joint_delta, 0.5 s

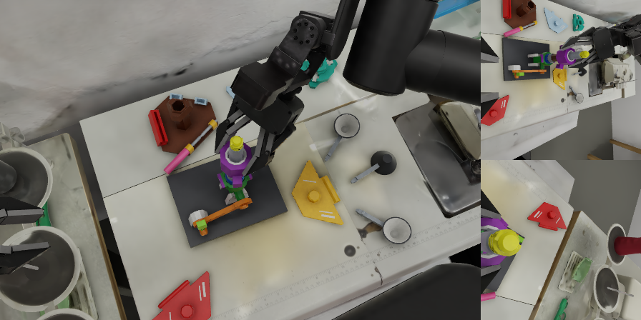R joints -53 -47 60 -112 -21 24 72, 360 -38 196, -30 64 -71, 89 46 4, 46. L joints 43 87 54 -130 51 28 -70, 318 223 334, -6 -71 -70, -100 9 0, 32. Camera 148 47 799, 32 -14 -94, -39 -92 0

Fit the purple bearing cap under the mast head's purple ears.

R509505508516510482495454 L500500500500500500500501
